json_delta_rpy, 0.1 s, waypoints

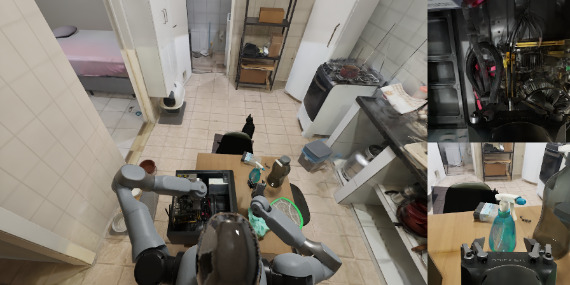R 584 -237 158, 85 -14 -50, -16 -99 0, 74. L 417 141 67, 15 1 -99, -8 100 0, 6. Camera -89 33 1241, 67 3 -74, 6 -100 2

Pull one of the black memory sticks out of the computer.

{"right": {"position": {"x": -0.1, "y": 0.1, "z": -0.1}, "rotation": {"roll": -0.1, "pitch": -0.1, "yaw": 0.3}, "grip": 0.74}, "left": {"position": {"x": 0.9, "y": 1.0, "z": -7.4}, "rotation": {"roll": 0.0, "pitch": 0.0, "yaw": 0.2}, "grip": 0.07}}
